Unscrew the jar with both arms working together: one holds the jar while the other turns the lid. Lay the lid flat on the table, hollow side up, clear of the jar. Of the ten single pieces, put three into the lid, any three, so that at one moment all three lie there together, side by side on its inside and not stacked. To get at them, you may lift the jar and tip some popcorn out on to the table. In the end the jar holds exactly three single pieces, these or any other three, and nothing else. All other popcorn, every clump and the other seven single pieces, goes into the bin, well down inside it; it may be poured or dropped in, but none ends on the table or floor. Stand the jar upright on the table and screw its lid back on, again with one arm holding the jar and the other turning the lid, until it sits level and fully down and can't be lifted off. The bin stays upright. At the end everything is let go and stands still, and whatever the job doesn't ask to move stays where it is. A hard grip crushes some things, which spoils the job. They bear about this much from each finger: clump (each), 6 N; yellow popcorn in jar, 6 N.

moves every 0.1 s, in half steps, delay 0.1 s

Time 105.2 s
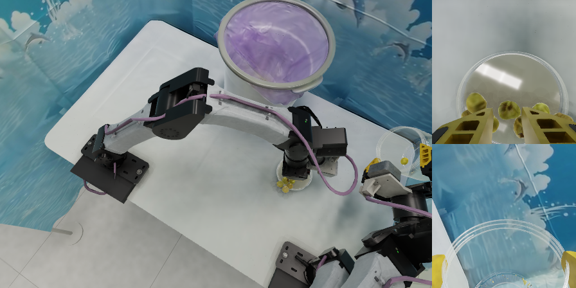C566 R599633306512504599542409499093 L559684311528596498481503402023

L495530499501500506500
L495518499
L497506499
L497506499
L497506499
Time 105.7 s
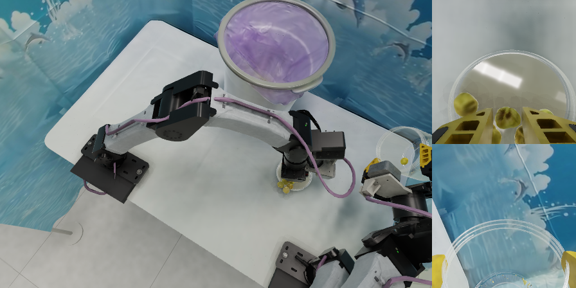C566 R599633306512504599542409499093 L559687311526597498481503402023

L497506499
L497504499
L497504499
L497504499
L497504499
L497504499
L496504498
L495508499
L493512500
L493512500
L493512500
L493512500
L493512500
L492512498
L492510498
L490510499
L490510499
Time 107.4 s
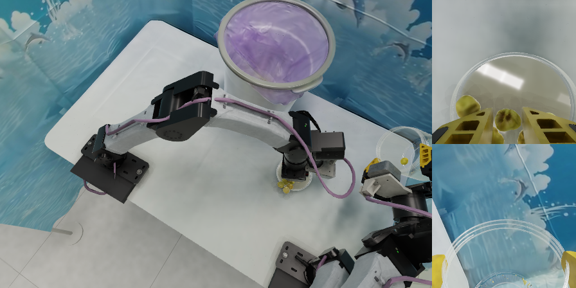C566 R599633306512504599542409499093 L559688311527596499482504402023

L489510497
L491508496
L489508497
L489508497
L489508497
L489508497499502505495
L489508497499502505495
L489508497499502505494
L489508497498502504495
L492508498498502504495
L492508498498500504507
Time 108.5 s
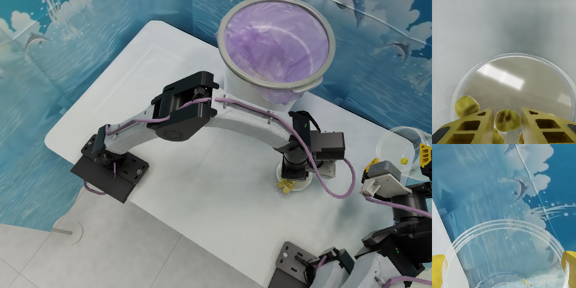C566 R599633306512504599542409499093 L559688311527596499482504402021

L492508498
L492492498498500501500
L493476497497500499500
L493446497495500491500
L496414498494500485500
L505386497493500472500
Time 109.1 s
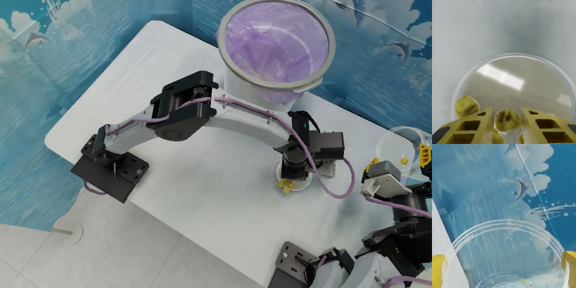C566 R599633306512504599542409499093 L557688311526596498481503402021

L525358499490498455500
L539362500490498452500
L561344501489496439500
L564364502492496447500
L561360505491496442500
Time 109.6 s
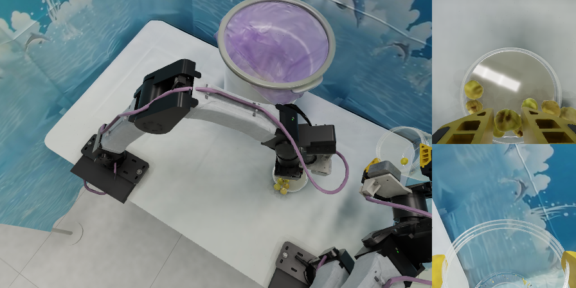C566 R599633306512504599542409499093 L555679310536593495482502402021

L569344506489496434500
L561354505490496441500
L559362505493496449500
L567350507491496442500
L556368508494496450500
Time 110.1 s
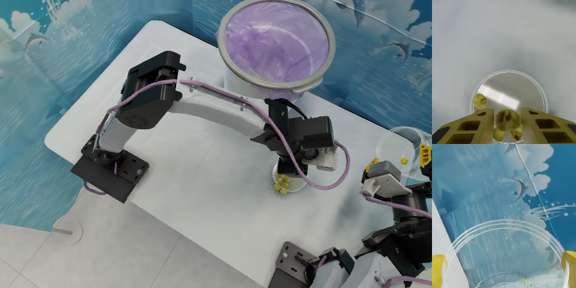C566 R599633306512504599542409499093 L559672309550587492482501402021

L571344509491496442500
L566350510492496447500
L558358512493496453500
L573336513492496444500
L566340514494496447500
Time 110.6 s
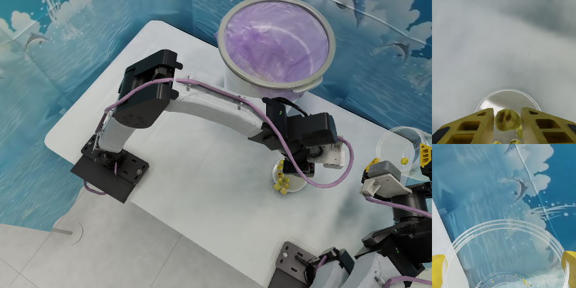C566 R599633306512504599542409499093 L563668308557581490483500402021

L562344514494496450500
L551356516494496455500
L542364517494496459500
L570340516494494450500
L569342517495494452500
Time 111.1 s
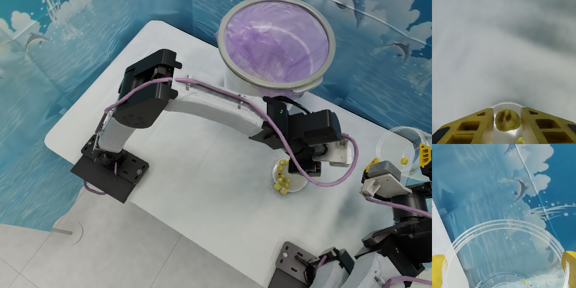C566 R599633306512504599542409499093 L567663308563577489483500401021

L560354515495496456500
L565366512496496458500
L580368509494496459500
L573376510494496462500
L582388509495496464500
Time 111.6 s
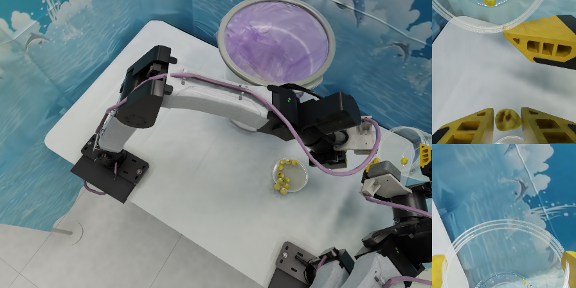C566 R599633306512504599542409499093 L580643308578561488485501401021

L573426510496496474500
L578442510496498477500
L562454510497498483500
L546466510497498488500
L538468510498498489500
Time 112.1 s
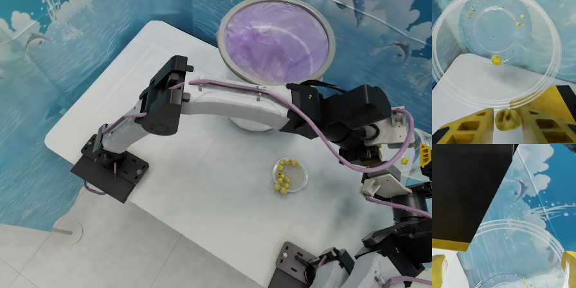C566 R599633306512504599542409499093 L593639307583554488485501401021

L532472511498498489500
L523470512498498489500
L521472511499498491500
L521468511498498489500
L524466509498498489500
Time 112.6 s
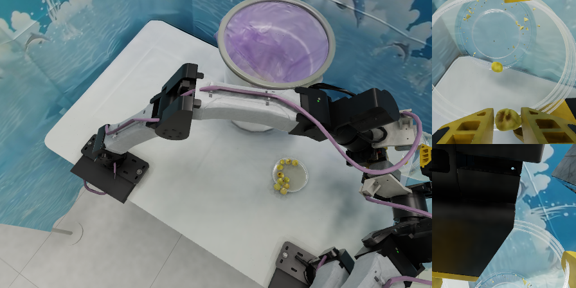C566 R599633306512504599542409499093 L596641307583554488485500401021

L522470510498498489500
L522472510498498489500
L517472509499498491500
L513472511499498491500
L509474511500498493500
